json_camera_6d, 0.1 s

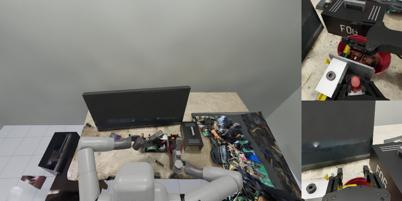R 197 290 1108, 5 -63 78, 100 4 -3, 45. L 99 338 1092, 74 15 66, 42 66 -63, 18. Camera 1149, 1 -70 -72
{"right": {"position": [0.197, 0.290, 1.108], "rotation": [0.016, -0.777, -0.629, 0.999, 0.043, -0.028], "gripper": 0.045}, "left": {"position": [0.099, 0.338, 1.092], "rotation": [0.526, -0.740, -0.419, 0.422, 0.655, -0.627], "gripper": 0.018}}

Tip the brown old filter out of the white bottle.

{"right": {"position": [0.197, 0.290, 1.108], "rotation": [0.017, -0.777, -0.629, 0.999, 0.044, -0.027], "gripper": 0.044}, "left": {"position": [0.100, 0.327, 1.081], "rotation": [0.523, -0.740, -0.423, 0.419, 0.655, -0.628], "gripper": 0.000}}
